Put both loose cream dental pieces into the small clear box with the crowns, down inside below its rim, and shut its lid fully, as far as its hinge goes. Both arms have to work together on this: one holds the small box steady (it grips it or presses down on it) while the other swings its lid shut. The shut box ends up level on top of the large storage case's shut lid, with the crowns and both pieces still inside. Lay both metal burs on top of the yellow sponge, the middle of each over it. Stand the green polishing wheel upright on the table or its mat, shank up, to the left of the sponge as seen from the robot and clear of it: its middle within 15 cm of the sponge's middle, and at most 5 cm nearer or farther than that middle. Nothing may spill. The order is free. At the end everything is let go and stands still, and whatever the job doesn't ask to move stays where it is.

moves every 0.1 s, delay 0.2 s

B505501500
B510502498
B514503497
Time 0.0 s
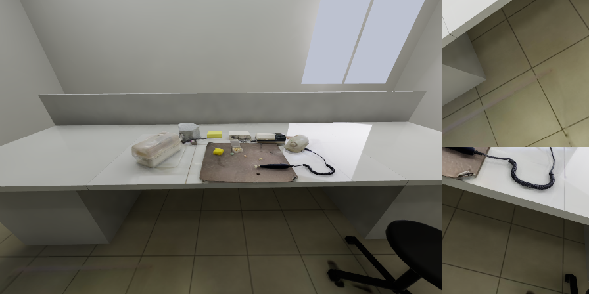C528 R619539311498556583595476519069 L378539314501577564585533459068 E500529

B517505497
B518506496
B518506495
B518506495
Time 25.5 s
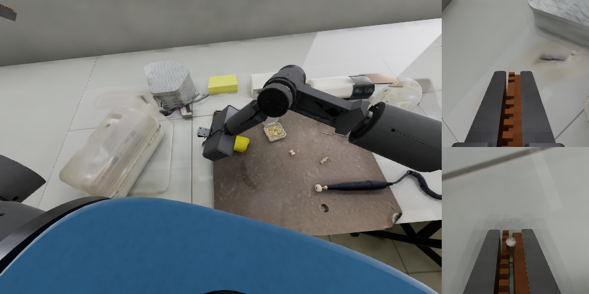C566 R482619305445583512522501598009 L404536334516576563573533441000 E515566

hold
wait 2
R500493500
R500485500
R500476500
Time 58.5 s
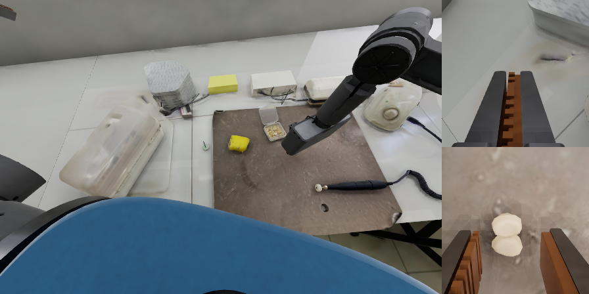C566 R555617298499600499589501546021 L404536334516576563573533441000 E515566

R500500500
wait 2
R500500500500499500495
R500500500500499500495
R500500500500500500493
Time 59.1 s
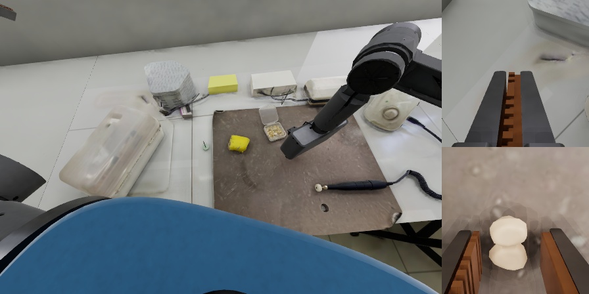C566 R556621297499600499588501547020 L404536334516576563573533441000 E515566

R500500500500500500493
R500500500500500500495
R500500500500500500495
R500501500500500500495
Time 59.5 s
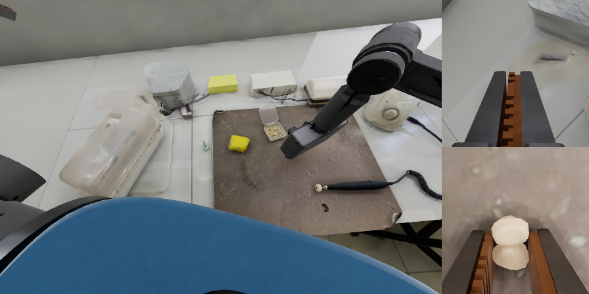C566 R556621297499600499588501547011 L404536334516576563573533441000 E515566

R500501500500500500495
R500500500500500500495
R500500500500500500506
R500495500
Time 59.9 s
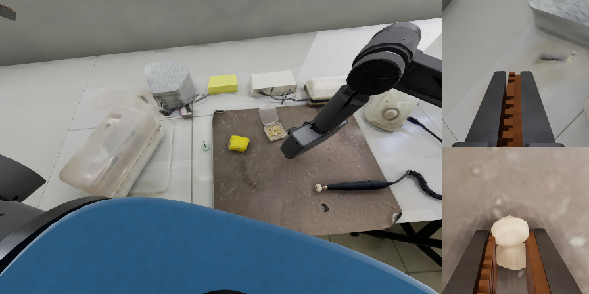C566 R556621297499600499588501547010 L404536334516576563573533441000 E515566

R500489500
R500481500
R500475500
R500472501
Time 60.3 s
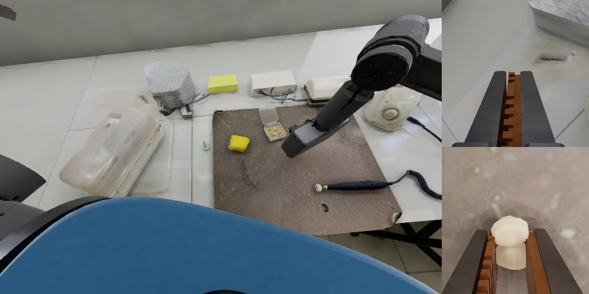C566 R556617297499600500588501547010 L404536334516576563573533441000 E515566

R500470501
R500476500
R500483500
R500491500
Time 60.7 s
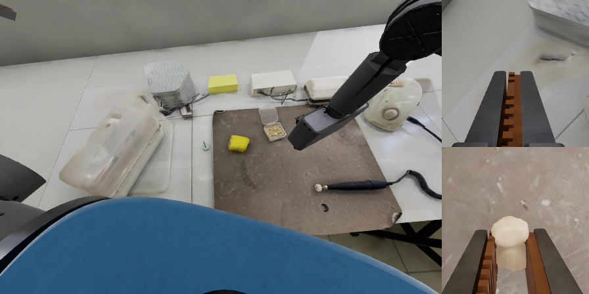C566 R556606298499600500588501547010 L404536334516576563573533441000 E515566

R500498500
hold
hold
R493505512501503501500
